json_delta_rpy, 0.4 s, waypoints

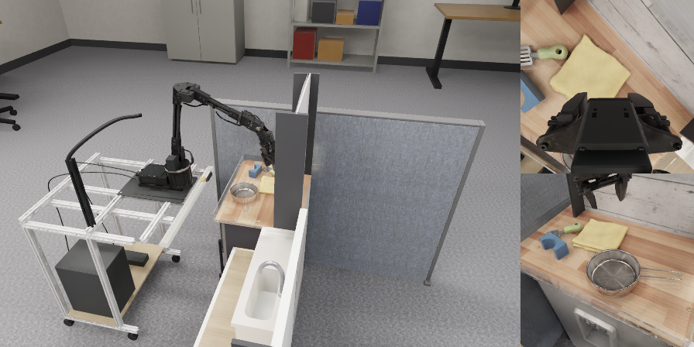R 345 58 110, 26 7 -96, 71 -69 14, 44. Camera 586 -1053 821, -21 81 -55, 97 24 0

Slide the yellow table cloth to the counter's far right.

{"arm": {"position": {"x": 5.2, "y": 5.7, "z": -34.0}, "rotation": {"roll": -3.0, "pitch": 9.0, "yaw": 17.5}, "grip": 0.80}}
